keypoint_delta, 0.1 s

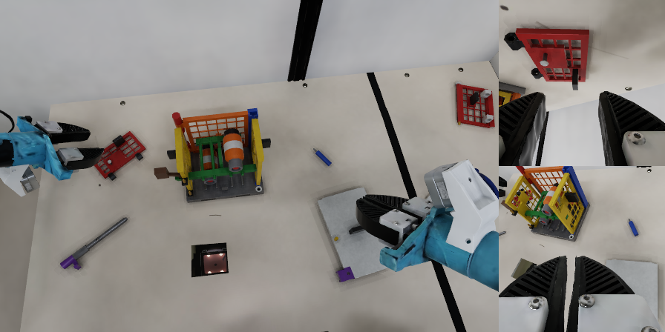R 173 481 156, -57 60 56, 82 33 47, 6. L -324 623 335, 53 71 46, -69 5 72, 43. Camera 686, 0 91 42, 100 0 0

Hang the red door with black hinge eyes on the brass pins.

R500500500504502502497499498 L516515513509498492492500508
